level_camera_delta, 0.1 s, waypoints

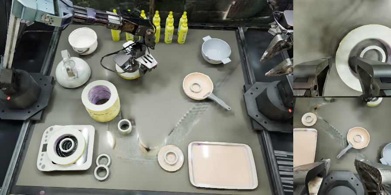R 340 462 351, -51 86 0, 0 0 100, 43. L -23 712 503, -16 98 -13, -69 -2 72, 34. Camera 730, 1 88 48, 100 -2 0

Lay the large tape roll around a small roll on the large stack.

R500500501500501501501 L500500500500500500476
